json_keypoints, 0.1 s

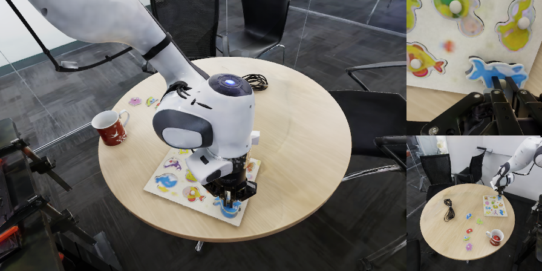R 532 -296 41, -6 -4 -100, 58 -82 0, 12. Camera 341 -493 589, 39 56 -73, 75 -65 -9
{"arm": {"points": [538.6, -291.1, 160.5, 522.3, -282.4, 40.9, 541.0, -308.8, 40.8]}}

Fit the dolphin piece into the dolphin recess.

{"arm": {"points": [541.2, -290.1, 156.2, 527.5, -282.2, 36.9, 538.3, -299.1, 36.2]}}
